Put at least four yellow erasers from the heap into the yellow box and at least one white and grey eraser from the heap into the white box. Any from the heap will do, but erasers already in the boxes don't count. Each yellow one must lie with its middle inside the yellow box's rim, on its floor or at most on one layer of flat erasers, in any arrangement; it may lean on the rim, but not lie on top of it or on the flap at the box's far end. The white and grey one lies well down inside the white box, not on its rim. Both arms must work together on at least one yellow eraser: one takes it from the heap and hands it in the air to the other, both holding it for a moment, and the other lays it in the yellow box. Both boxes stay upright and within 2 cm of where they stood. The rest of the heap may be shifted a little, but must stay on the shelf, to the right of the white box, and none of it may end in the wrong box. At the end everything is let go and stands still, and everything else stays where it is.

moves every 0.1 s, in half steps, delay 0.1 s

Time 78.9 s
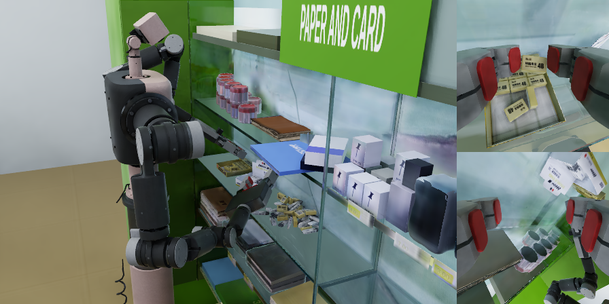C520 R530653614528492596424559527106e464644470 L516665699582557503511490401040e442548700

R502476501470488402500e557486482
R501484498470486393500e561482481
R503494493469486389500e561476481
R507506488467484388500e560472479
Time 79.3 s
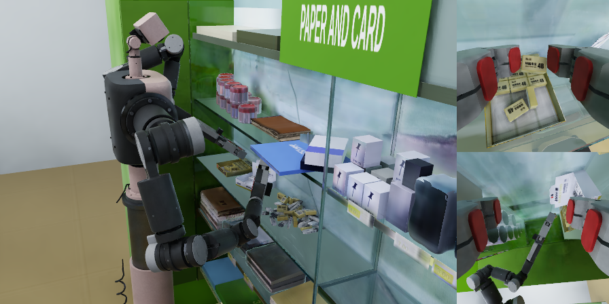C520 R530649614515498599488599504106e476641466 L516665699582557503511490401040e442548700

R516518481467482388500e558470480
R525526475469482389500e553466480
R534534468469482395500e547466480
R539538462469482406500e542466482
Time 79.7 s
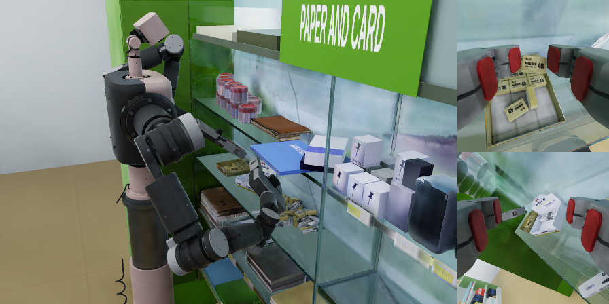C520 R533654610506515599569571486106e488634462 L516665699582557503511490401040e442548700

R544536460471482417500e535466482
R548530461472484429500e529470486
R545524464478488442500e520476487
R535518473484492459500e513482490
